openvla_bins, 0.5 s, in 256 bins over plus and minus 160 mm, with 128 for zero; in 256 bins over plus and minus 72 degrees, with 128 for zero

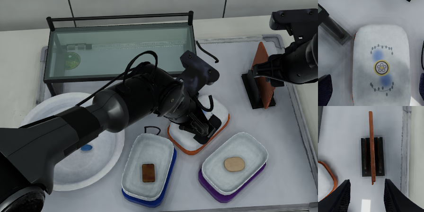R 227 -61 702, -6 8 100, 99 -9 7, 35. L 64 15 743, 32 18 93, 72 60 -36, 94. Camera 729, -1 -52 -85

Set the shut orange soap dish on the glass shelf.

132 127 128 129 127 126 93 132 128 132 128 128 129 238
